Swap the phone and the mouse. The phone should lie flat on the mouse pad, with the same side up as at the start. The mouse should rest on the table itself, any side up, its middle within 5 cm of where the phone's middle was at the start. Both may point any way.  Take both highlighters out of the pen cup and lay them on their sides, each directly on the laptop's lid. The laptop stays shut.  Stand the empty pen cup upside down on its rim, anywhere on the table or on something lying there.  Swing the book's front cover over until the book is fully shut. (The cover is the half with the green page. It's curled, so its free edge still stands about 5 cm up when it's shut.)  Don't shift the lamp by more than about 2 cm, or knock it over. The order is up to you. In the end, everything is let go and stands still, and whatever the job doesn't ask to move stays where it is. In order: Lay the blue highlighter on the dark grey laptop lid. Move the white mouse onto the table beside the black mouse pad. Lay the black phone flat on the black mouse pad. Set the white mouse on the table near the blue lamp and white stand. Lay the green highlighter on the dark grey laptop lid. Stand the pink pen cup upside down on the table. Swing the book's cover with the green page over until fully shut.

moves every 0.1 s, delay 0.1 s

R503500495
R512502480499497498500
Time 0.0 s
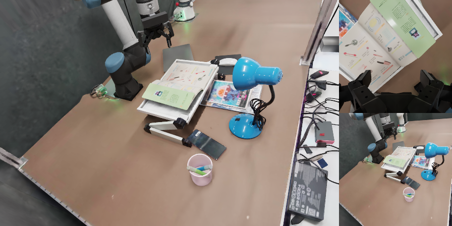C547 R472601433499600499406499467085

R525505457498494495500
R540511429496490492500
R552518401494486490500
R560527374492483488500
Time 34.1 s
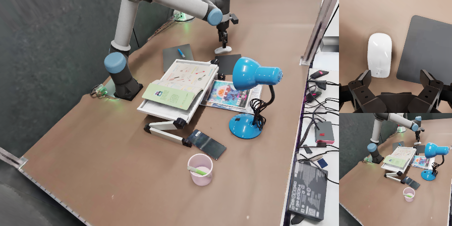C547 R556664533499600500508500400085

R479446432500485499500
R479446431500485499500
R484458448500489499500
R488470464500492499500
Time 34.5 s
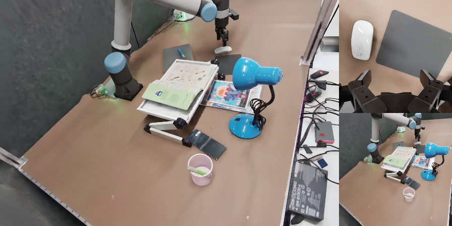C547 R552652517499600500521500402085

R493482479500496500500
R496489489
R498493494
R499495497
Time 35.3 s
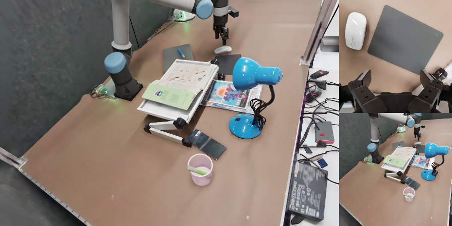C547 R549646510499600500526501403085

hold
R501499494500501500500
R503497473500505500500
R504492442500511500500
R502487404500518500500
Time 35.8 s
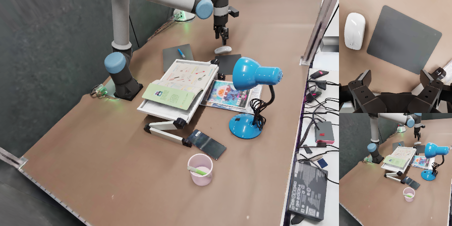C547 R550645508500600500524500403085

R496483367500525500500
R494486387500521500500
R483483365500525500500
R484488399500519500500
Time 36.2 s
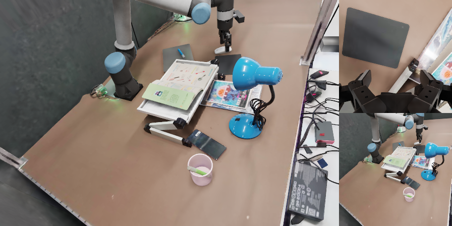C547 R550641482500600500507500400085

R471485374500525500500
R454481352500530500500
R458485377500525500500
R440482360500530500500
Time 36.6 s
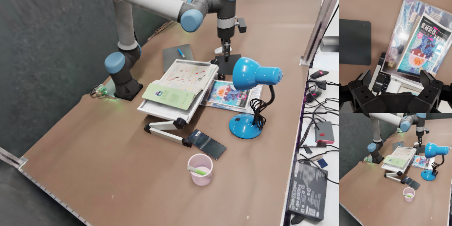C547 R545637452500600500487500401085

R451487398500522501500
R434485384500527501500
R447489414500520501500
R429487400500525500500
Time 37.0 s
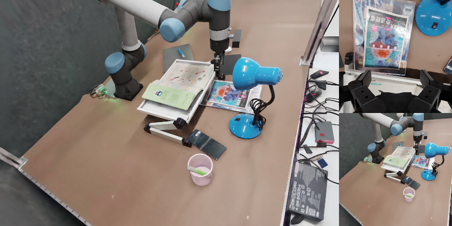C547 R532633423500600500466500406085

R414485394500528500500
R428488416500523500500
R419488416500524500500
R418489426500523500500
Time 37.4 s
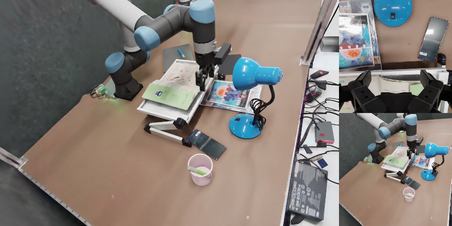C547 R515630399500600500447500415085

R421490434501521500500
R435492449501517500500
R455495467501512500500
R473498481500507500500
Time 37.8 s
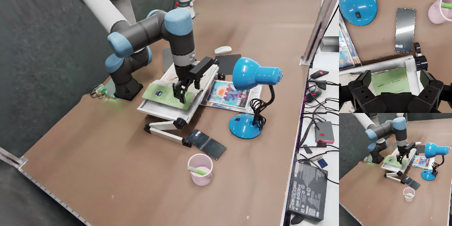C547 R497627383500600500433500426085

R486500491500503501500
R493501496
R497502499
R498502500
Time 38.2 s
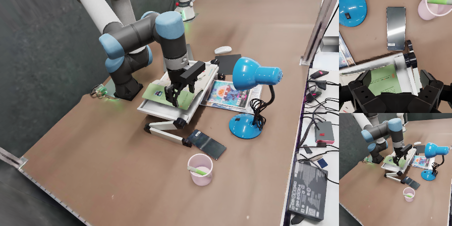C547 R492626379500600500430500429085

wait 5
R505509495
R515532482
R528565467
R540599455
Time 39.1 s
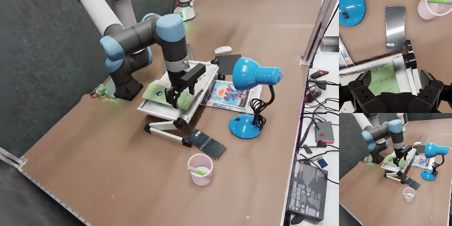C547 R493629378499600500430500429085

R535587461
R538602462
R535603468
R530592475
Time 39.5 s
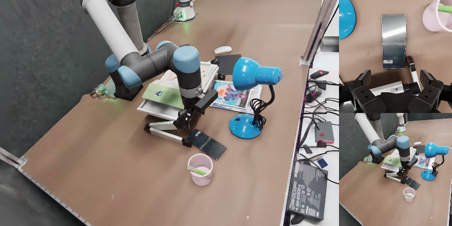C547 R501651368499600500430500429085

R522568483
R514543490
R509523494
R506511497
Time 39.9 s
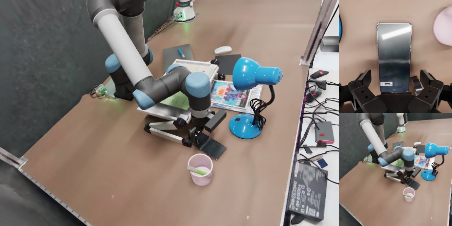C547 R506669364499600500430500429085

R504504498
R502499499
R501497500
R500496500
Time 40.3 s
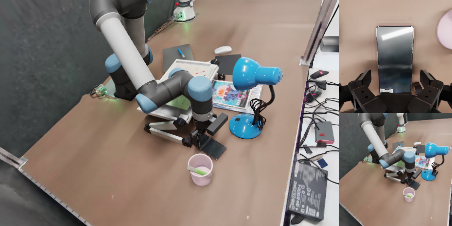C547 R508672363499600500430500428085

R499496501
R499496501
R499496501
R499497501
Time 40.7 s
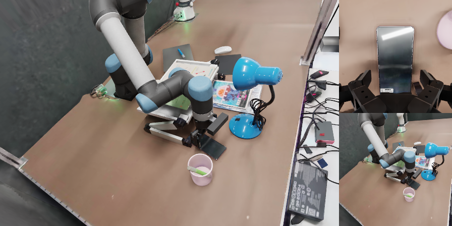C547 R508672363499600500430500428085

R499498500
hold
hold
hold
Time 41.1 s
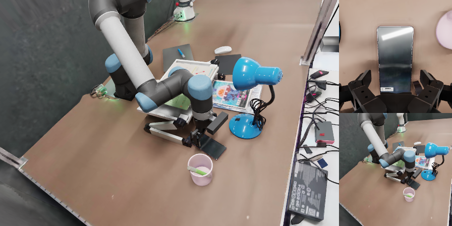C547 R508671363500600500430499428085

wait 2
R500513500
R500534500
R499544500500501500500
R499540500
R499530501
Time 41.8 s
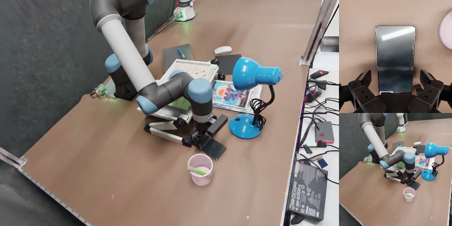C547 R508676363500600499430499428085

R499519501
R499512501
R500508501
R500506500
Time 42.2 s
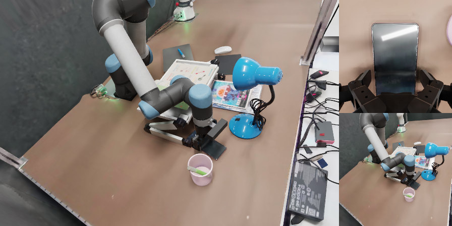C547 R508681363500600499430499429085

R500504500
R500503500
hold
hold
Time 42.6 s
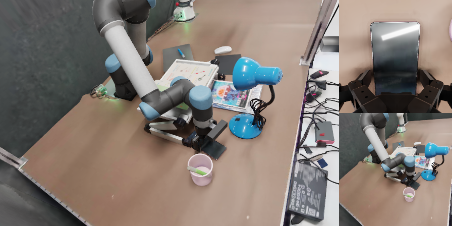C547 R507683363499600500430500429085

hold
R500498499
R500498499
R500498499
R500498499
R500498499
R500498500
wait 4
R500501500
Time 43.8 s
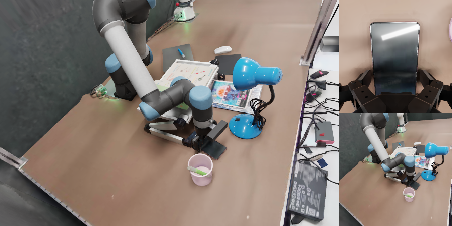C547 R507682363500600500430500429085

R500502500
R500503500
R500504500
R500505500
R500505501
R500506501
R500507501
R499507501
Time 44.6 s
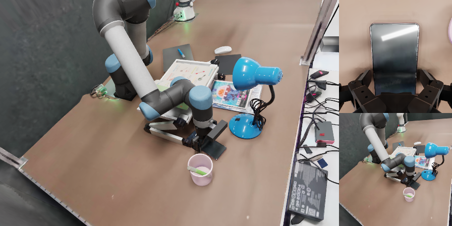C547 R508682363500600499430499429085

R499508502
R499508502
R499508502
R499508502
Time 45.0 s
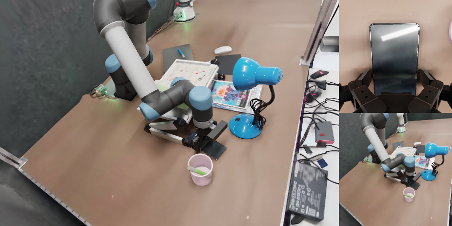C547 R508683363500600499430499429085

R499508502
R499508502
R499508502
R499509502
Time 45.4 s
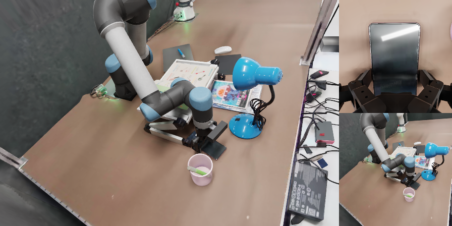C547 R508684363500600499430499429085

R500500500
hold
hold
hold
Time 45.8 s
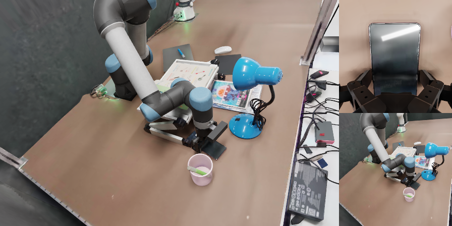C547 R508684363500600499430500429085

hold
hold
hold
hold
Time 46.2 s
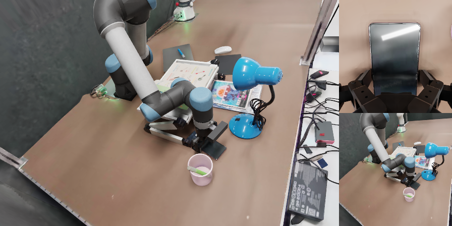C547 R508684363500600500430500429085

R500498501
R499495502500500499500
R499495502500500499460
R499496502500500499460
R499497502500500499460
R500499501
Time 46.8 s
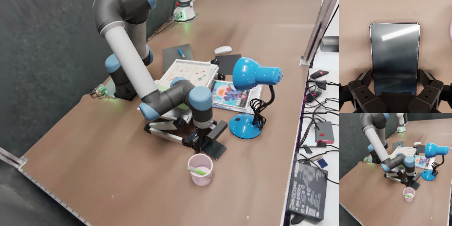C547 R508683363500600500430500429080

R500498501500500500460
R499497502500500500460
R499498502500500500460
R499498501
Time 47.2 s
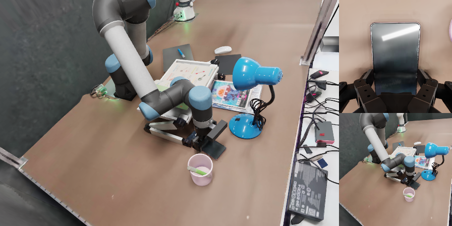C547 R507682363500600500430500429074

R499498501
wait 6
R506491499501499500490
R512482499501498501490
R516472498502497501490
R520465497502497502490
R522453496502495502490
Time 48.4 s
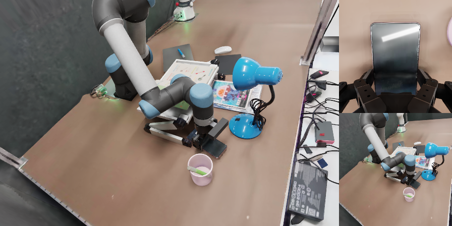C547 R509679363499600501430500428074

R523444495502494502490
R520443495502493501490
R516444496501493501490
R512447497501493500490
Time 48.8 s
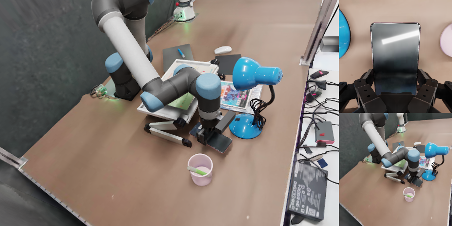C547 R513667362498600503433501425074

R508449497500493500490
R504447499500493500490
R502444500499492499490
R499445502499492499490
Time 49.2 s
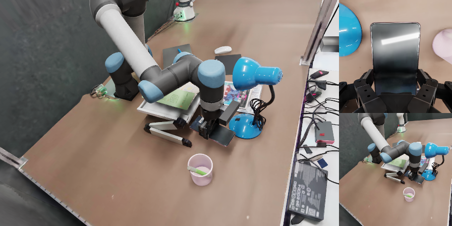C547 R515655361497600503438501422074

R497447504499492498490
R495450506499492498490
R493452507499492498490
R488446511499491498490
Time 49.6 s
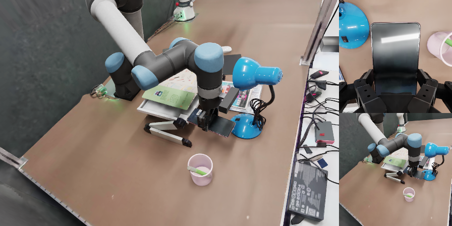C547 R514643362498600503443501418074

R484440515498490498490
R478431523498488498490
R473424530498487497490
R467421538498485498490
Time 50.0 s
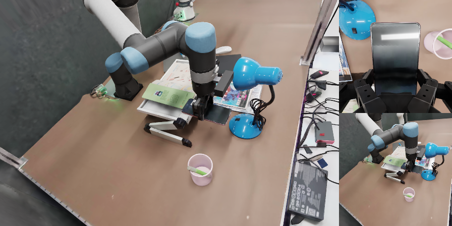C547 R510629366499600501450501413074

R473439531499489498490
R469440535499488499490
R473440538499485500490
R475435542500482501490
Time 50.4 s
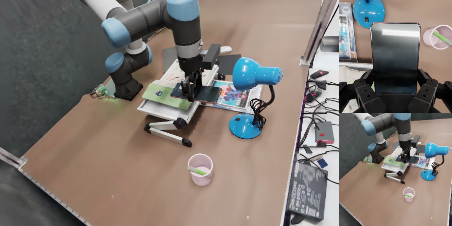C547 R503612374501600500460500409074

R488428547500476501490
R501423550500472501490
R507439539500477500490
R514437540499475500490
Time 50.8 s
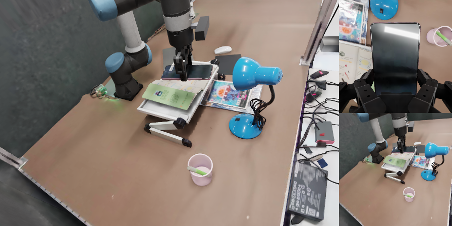C547 R499596384500600500476500403074

R519434542499474500490
R516447533499479500490
R513461524500485500490
R508477515500491500490
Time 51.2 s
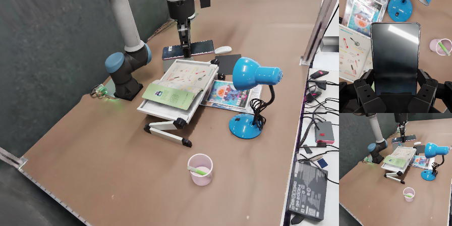C547 R502582393500600500496500400074

R505488508500495500490
R503494504
R503496502
R502498501
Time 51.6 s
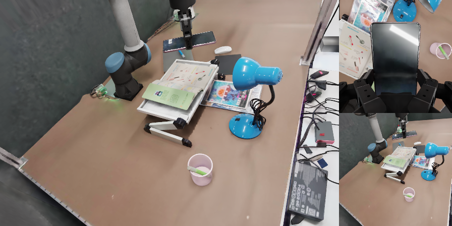C547 R503578396500600500502500400074

hold
hold
hold
R500502499
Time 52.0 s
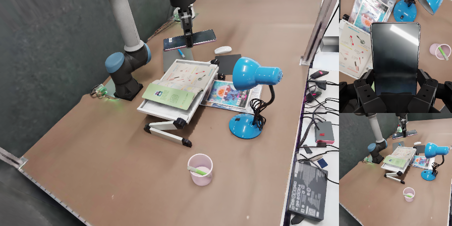C547 R504577396500600499502499400074

R500502499
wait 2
R508507502500498500490
R529524509500490500490
R561550524500479500490
R596581548500466500490
R585573545500469500490
R605598574500460500490
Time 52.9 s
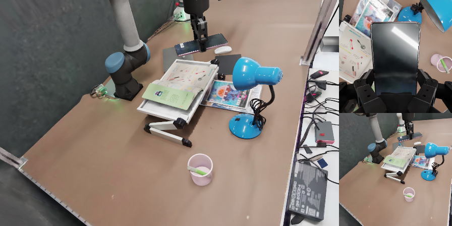C547 R516587400501600499517499401074

R578576561500469500490
R594602595500459501490
R570580578500468501490
R551561561500476501490
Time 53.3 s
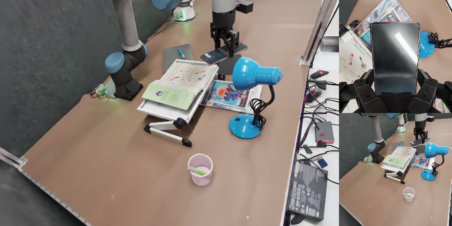C547 R538607417501600499545499411074

R559585594500467501490
R544568576501474500490
R554601622501462500490
R540582600500469500490
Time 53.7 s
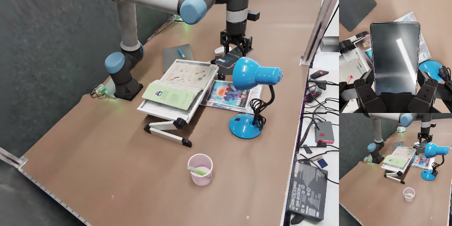C547 R552625436500600500565499424074

R528562578500477500490
R525582607500469501490
R516564584500476501490
R512588619500467501490
